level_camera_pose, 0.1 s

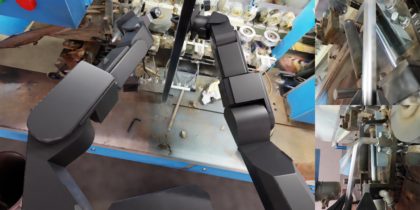R 101 415 567, -81 28 52, 34 94 3, 0. L -72 427 529, -34 47 82, 55 80 -23, 14. Camera 766, 8 89 44, 100 -9 0
R525604392419528552534594503000 L482607382466547582555580477014

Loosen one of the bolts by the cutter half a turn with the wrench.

R525604392419528552534594502000 L483607382468547582555580476000
